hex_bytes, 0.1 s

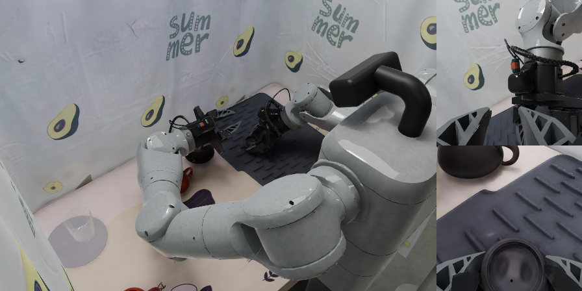R 100 910 927, -67 73 12, 17 0 99, 57. L 38 768 883, 81 7 58, 49 47 -73, 26. Camera 928, -1 70 71, 100 1 0

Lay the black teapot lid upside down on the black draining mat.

7FB7FE80180080080060C800800800800800800A96
